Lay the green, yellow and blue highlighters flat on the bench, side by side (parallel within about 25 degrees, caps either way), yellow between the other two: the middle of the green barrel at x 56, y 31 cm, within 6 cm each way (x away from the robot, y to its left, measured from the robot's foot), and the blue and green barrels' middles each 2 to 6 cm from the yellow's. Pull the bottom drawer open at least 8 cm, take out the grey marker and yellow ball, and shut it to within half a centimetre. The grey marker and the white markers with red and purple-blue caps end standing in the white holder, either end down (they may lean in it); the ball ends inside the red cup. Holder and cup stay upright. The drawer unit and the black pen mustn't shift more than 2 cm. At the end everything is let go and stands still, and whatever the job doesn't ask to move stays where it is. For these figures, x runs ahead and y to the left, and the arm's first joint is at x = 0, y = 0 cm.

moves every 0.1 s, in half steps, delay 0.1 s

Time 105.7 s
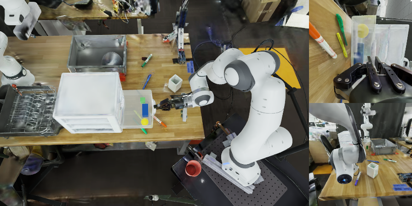C564 R499775378402513486487401500015e590652359

R522494494
R506494494
R506494494
R506496494
R506496494
R506496494
R506496494
R506496494
R506496494
R506496494
R506496494
R506496494
R506496494
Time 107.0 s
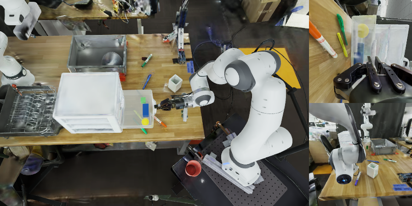C564 R500775378402514486486401499015e590651359

R506496494
R504496494
R502496496
R502498496
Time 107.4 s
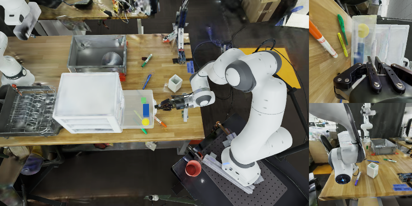C564 R500775377402514487486401498015e591651358

hold
hold
hold
R500498498500498500523
R500496498500498500523
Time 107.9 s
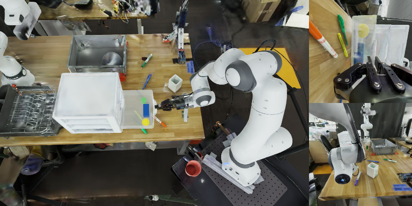C564 R500775377402514487486401498015e591650358

R512496500500498500523
R524494505500498500515
R540490513496494498507
R554486519492492498500
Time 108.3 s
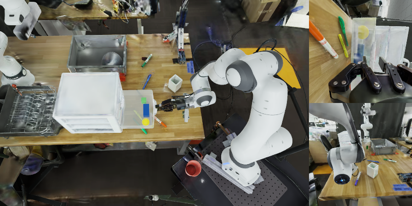C564 R502774376402515486485401498038e591649357

R557478525482482492500
R555470529474474489500
R535464533464462479500
R513460536457454471500
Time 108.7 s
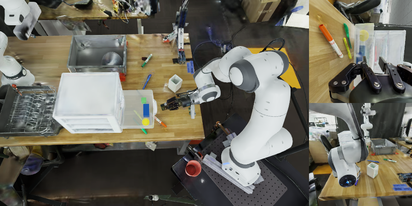C564 R511773377405520475479402501038e593647356

R489462530455448459500
R472468521457446449500
R458478505461446437500
R450486495466448429500
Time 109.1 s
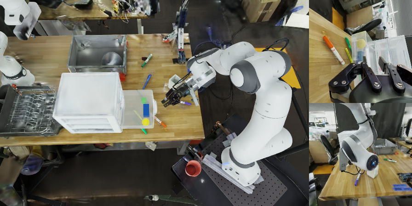C564 R512767379421530447458410511038e592646353

R446494485476452418518
R448500483486456412518
R448506481498464408516
R448510481510470406507
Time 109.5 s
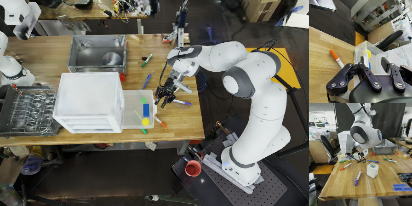C564 R504764374453550427425434503052e584646350

R450516481524480407500
R450516481536486411500
R450520481552496419500
R448520483564502427500
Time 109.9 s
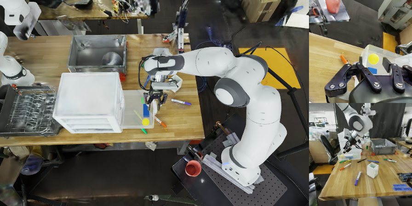C564 R497764367491573432405474485056e573646342

R448516479577512440500
R450514477583516452500
R458512477583520468500
R470512477580522478500
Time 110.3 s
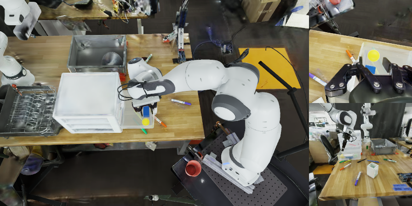C564 R488765362514590459402507482056e567644331

R484514482566520489500
R492512490554518495500
R502512504534514499500
R506510514520512500500
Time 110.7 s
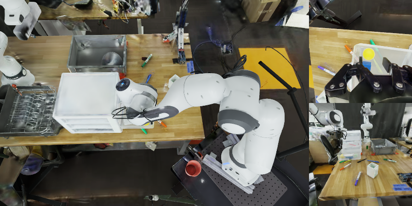C564 R482766355519598495402519494056e566640320

R508510520510510500500
R508508520506508498500
R504510516504506498500
R502510512504506498500
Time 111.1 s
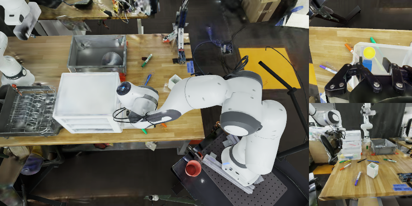C564 R483766356519598499402519498056e567639318

R502510508
R500510506
R498508504
R496508502
